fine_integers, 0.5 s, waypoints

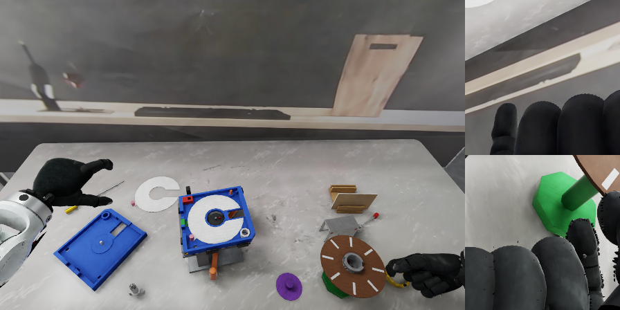R 332 -389 103, 25 97 2, 1 -3 100, 13, tips 7 -137 180, 14 -152 181, 2 -129 114, 45 -151 89, 21 -128 75. L 474 315 225, 38 -36 -85, 92 17 34, 69, tips -52 114 210, -45 193 197, -16 130 115, -2 131 104, 11 127 97. Camera 86 -10 711, 72 0 -70, 1 -100 1
33186,-38923,10267,2746,20645,21204,1311,703,-13700,18009,1424,-15190,18136,198,-12940,11382,4471,-15082,8887,2102,-12756,7486,47437,31533,22455,17328,19244,-140,6865,-5160,11421,20982,-4493,19259,19749,-1611,13038,11540,-207,13131,10412,1143,12723,9748

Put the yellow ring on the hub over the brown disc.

33369,-39865,10262,2723,20630,21232,1678,720,-13716,17997,1429,-15164,18114,201,-12940,11385,4470,-15082,8886,2101,-12757,7484,47453,31536,22468,17312,19237,-141,7045,-5101,11444,20987,-4406,19182,19751,-1612,13039,11539,-208,13131,10411,1140,12724,9743
